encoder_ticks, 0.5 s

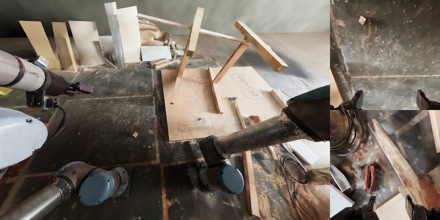R joints 12 -66 95 -118 -90 -45, 253 -879 122, 0 0 -100, 53 85 0, 52. L joints 72 -126 112 -102 -82 -16, 372 365 435, 46 -1 -89, -1 100 -1, 88. Camera 71 16 771, 51 -5 -86, -5 -100 3
2180,1295,3129,702,1020,1532,52,2872,611,3325,888,1114,1868,88

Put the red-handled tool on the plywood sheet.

2120,1303,3130,692,1020,1516,52,2872,611,3325,888,1114,1868,88
